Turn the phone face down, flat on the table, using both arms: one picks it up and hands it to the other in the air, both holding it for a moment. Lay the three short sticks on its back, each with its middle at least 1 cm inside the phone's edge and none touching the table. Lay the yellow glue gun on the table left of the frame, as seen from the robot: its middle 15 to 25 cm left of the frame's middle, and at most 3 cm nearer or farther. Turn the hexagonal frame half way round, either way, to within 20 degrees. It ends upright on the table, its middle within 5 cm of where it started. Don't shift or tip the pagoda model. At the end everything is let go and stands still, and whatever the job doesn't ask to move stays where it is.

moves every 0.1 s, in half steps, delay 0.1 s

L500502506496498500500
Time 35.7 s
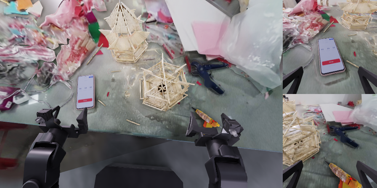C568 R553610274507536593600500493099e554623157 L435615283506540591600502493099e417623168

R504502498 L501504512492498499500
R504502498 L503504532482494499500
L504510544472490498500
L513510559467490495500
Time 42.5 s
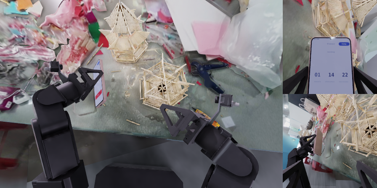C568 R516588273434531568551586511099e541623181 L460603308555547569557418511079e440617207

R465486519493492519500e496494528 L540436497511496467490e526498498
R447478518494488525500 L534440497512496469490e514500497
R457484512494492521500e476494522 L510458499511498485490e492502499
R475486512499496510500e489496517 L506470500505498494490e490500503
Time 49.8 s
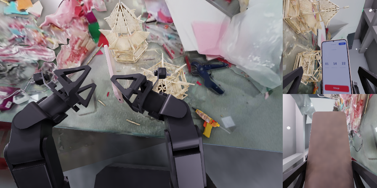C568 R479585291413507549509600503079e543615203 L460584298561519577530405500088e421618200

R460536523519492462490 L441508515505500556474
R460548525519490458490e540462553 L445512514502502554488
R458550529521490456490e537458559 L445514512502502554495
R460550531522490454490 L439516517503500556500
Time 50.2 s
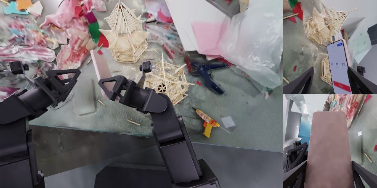C568 R471593294414523545534592518079e547610210 L449586300551537577561421497061e403611205

R456548528521490458490 L439520517500500554500
R456548528521490458490 L439524519498500554500
R458548529519490458490 L437526517498500554500
R458546531521492458490 L435524517498500554500
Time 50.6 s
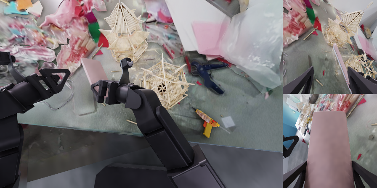C568 R463604299422544544560572535079e549603220 L437588303533552579587451496061e387601209

R454544530523492460490 L435524517498498552500
R444540525521488460490 L439524517498498550500
R442538523521488460490 L451522514497498540500
R446538528523490460490 L457520512497498532500
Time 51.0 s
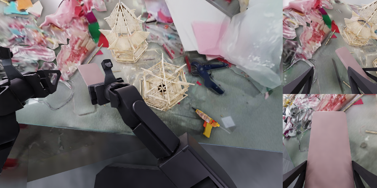C568 R456616304436561547576542549079e544595229 L426591306512559580599485496061e377591211

R450540528519490462490 L469514509498498522500
R454540526519492464490 L475512508497498514500
R464530523518494470490 L484508505499500508500
R471524516512494477490 L488506505e502504500
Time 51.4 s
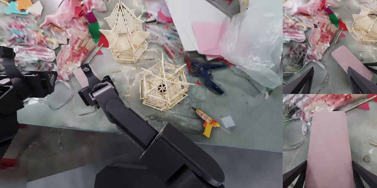C568 R447626308453570553580508560079e533587236 L421592307505561579600498495061e374587212

R481520516509498485490 L490508503e504506500
R485516515505500494490 L490510503
R489518511e483482509 L494512502
R491518511e485484509 L494512502
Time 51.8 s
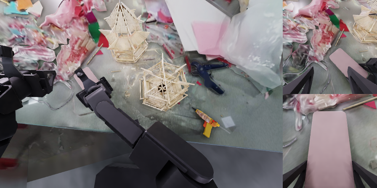C568 R445632309458572555579500561079e527584238 L420592307503560580600500495061e374587212

R495512510 L496508500
R493510509 L498506500
R488500505 L500506498
R492498501 L500506498
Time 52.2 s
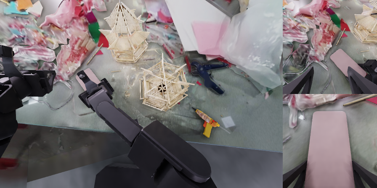C568 R445635310458572555579499561079e525583238 L420592307503561580600500496061e374587212

R494498500
R492496501
R494496500500500504522
R494498500500500504522
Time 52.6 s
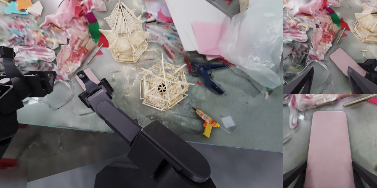C568 R445635310458572555579499561080e525583238 L420593307503561579600500496061e374587211

R494498500500500502519
hold
hold
hold
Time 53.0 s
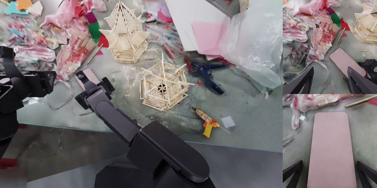C568 R444635310457571555579500561099e525583238 L420593307503561579600500496061e374587211

R502498504
R502498504
hold
hold
hold
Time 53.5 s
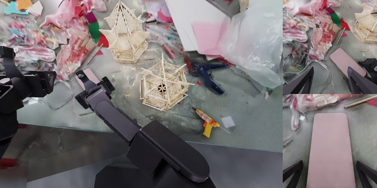C568 R444635310457571556579500561099e525583239 L420593307503561579600500496061e374587211

R500486500
R500474500
R502450498
R502428496500500502500
R527412488492508499500
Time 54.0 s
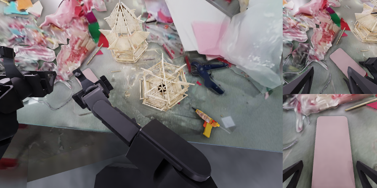C568 R444629309459573554579499561099e527581240 L420593307503561579600500496061e374587211

R545404480482514495500
R552388472478514498476
R556380469478516496476
R570390468478516496463
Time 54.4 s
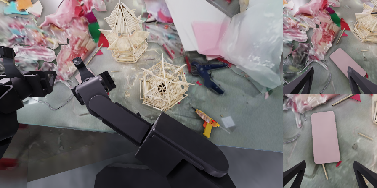C568 R456612303473586542587503549073e535575243 L420593307503561579600500496061e374587211

R582404469475516494477
R604434474473520492467e580436520
R617452479473520492479e587432515
R631474485477518484490
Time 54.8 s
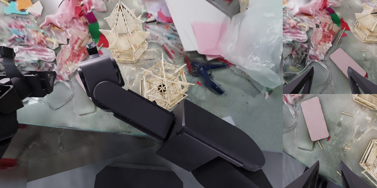C568 R472600297481595526593509536033e545566247 L420593307503561579600500496061e374587211

R625494482475518488500
R625504486475518486500
R632502495475518484500e576412496
R625506504475518486500e560422493
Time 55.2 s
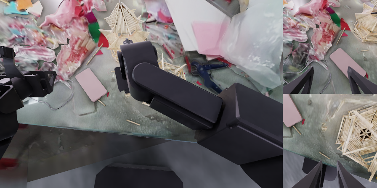C568 R499599292492600502598507520027e563550248 L420593307503561579600500496061e374587211

R622512514479518484500
R602518516481518487500
R583518513483516491500
R557510511489510493500
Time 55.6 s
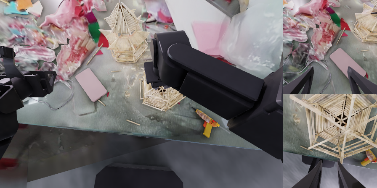C568 R515601294499600490599502511027e569540247 L420593307503561579600500496061e374587211

R543504511496508494500
R522502504498506498500e502478500
R516502501e502482500
R516496505
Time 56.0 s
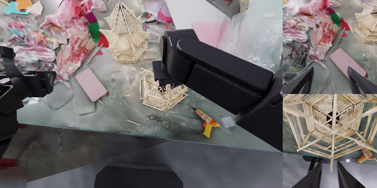C568 R520603295500599485600501507027e570537247 L420593307503561579600500496061e374587211

R512500503
R512502503
R512502501
R510502501
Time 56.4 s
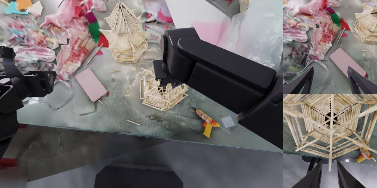C568 R521602295501599486600500507027e570535247 L420593307503561579600500496061e374587211

R504502500
hold
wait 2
R498512502496500500500
R498522504492500501500
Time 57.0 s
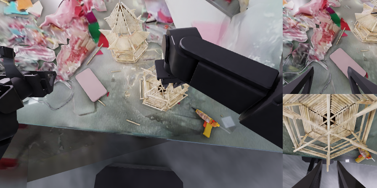C568 R522602296501599486600500506027e570535247 L420593307503561579600500496061e374587211

R496532506490502499500
R488546501486500499500e457498516
R484548495488498499500e459494515
R500532504497498492500
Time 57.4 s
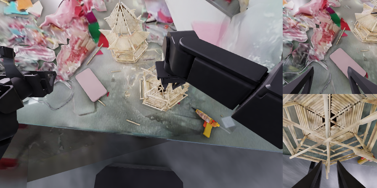C568 R523609296500598479600501505027e567536248 L420593307503561579600500496061e374587211

R497516508
R492522503
R488522499e479488508
R487528493e477488508
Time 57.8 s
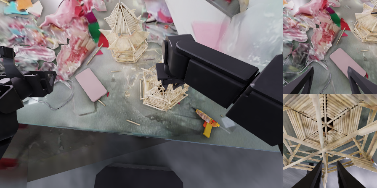C568 R523613298501598479600500504027e564536249 L420593307503561579600500496061e374587211

R498512498500496494500
R493490509
R489488507
R488492505
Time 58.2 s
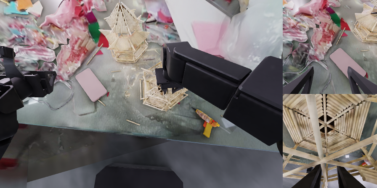C568 R524616296503597478600499505027e562536250 L420593307503561579600500496061e374587211

R488494503502500502495
R494496500502500502495
R498498498500500502492
R500498498500500500492
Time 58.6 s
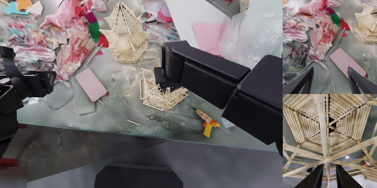C568 R523616297502598479600499506021e561535250 L420593307503561579600500496061e374587211

R500498500500500500492
R500498500500500500493
R500500500500500500494
R500500500500500500495
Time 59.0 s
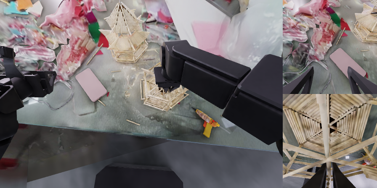C568 R523616297502598479600499506009e561535250 L420593307503561579600500496061e374587211

R500500498500500500495
R500500498500500500495
R498500498500500500495
R498500498500498500506
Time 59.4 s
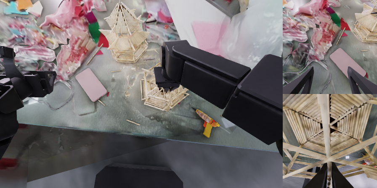C568 R523616297502598479600499505008e561535250 L420593307503561579600500496061e374587211

hold
hold
hold
hold
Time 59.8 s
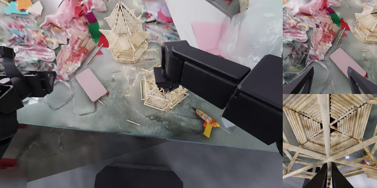C568 R522616297502598479600499506008e561535250 L420593307503561579600500496061e374587211

hold
R500494500
R500486500
R500478502
R500470504e494462500
R506476504500496500500e492460501
R517484507504486496500
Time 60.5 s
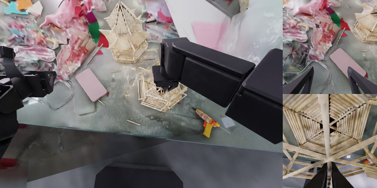C568 R522611297501598478600500508008e561531250 L420593307503561579600500496061e374587211

R516496505502476498500
R518504501500466498500
R531500506500462496500e500480498
R535496509500456498500e502478498
